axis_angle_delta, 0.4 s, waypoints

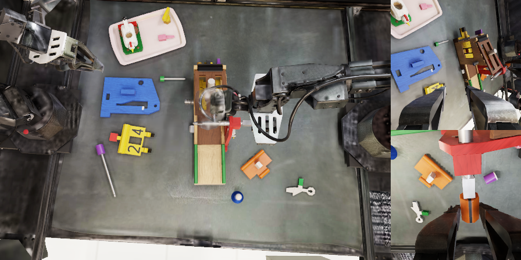R -21 -113 169, -1 -5 -100, 100 -1 -1, 19. L 66 267 243, 6 -66 -75, -22 -74 64, 29. Camera -225 26 863, 25 2 -97, 5 -100 0

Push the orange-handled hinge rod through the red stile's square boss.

right position: -0.2 0.6 -0.2; rotation: -0.81 -0.40 0.44 0.6; gripper: 0.1
left position: 0.3 -0.2 -1.0; rotation: 0.79 0.60 -0.12 2.0; gripper: 2.9
